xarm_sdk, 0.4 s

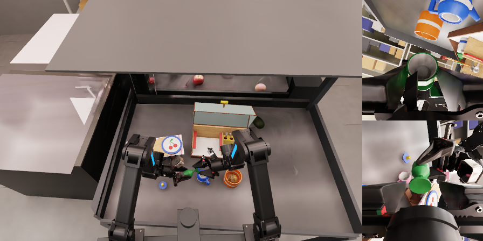R 317 -41 202, 4 87 -49, 22 47 86, 63. L 308 7 176, 0 -93 -38, 94 13 -32, 40. Camera -84 30 1219, 57 0 -82, -3 -100 -2
right.set_servo_cartesian([316.8, -41.2, 201.7, 119.7, -10.1, 171.4])
right.set_gripper_position(634)
left.set_servo_cartesian([307.9, 6.9, 175.7, -139.6, 60.3, 134.5])
left.set_gripper_position(405)

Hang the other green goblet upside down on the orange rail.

right.set_servo_cartesian([317.1, -42.4, 198.3, 120.2, -10.1, 170.9])
right.set_gripper_position(293)
left.set_servo_cartesian([309.1, 7.5, 176.2, -140.0, 60.5, 134.2])
left.set_gripper_position(271)
